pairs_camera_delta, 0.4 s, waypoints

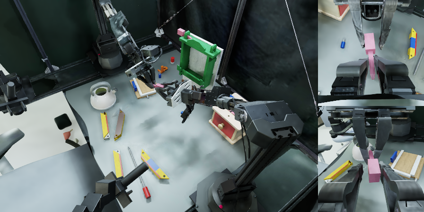R 2 -76 848, -81 -20 55, 56 -52 65, 23. L -25 -85 866, 53 83 20, -55 51 -66, 7. Camera 794, -1 -65 -76

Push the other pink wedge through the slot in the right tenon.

R: position x=+4 y=-2 z=+1 rotation rx=+0.0 ry=+0.6 rz=+0.8 grip=-23 | L: position x=-1 y=+0 z=-1 rotation rx=+0.0 ry=+0.0 rz=+0.1 grip=+23
